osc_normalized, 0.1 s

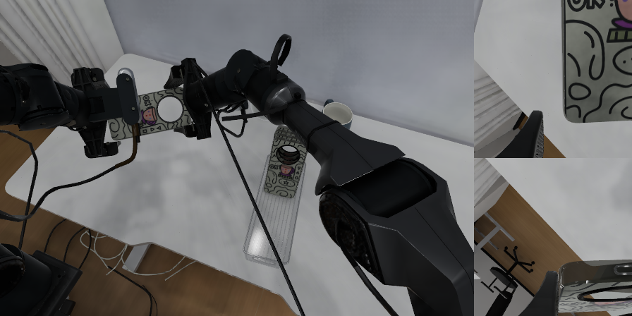R 367 213 260, 8 74 -67, -67 -46 -58, 80. L 292 315 273, 53 20 -82, -70 -44 -56, 97. Camera 19 -41 713, 51 19 -84, 34 -94 0

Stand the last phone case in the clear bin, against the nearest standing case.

[0.009, -0.131, -0.040, -0.157, -0.116, 0.067, -0.40, 0.000, -0.003, -0.013, -0.016, 0.010, 0.037, -0.99]
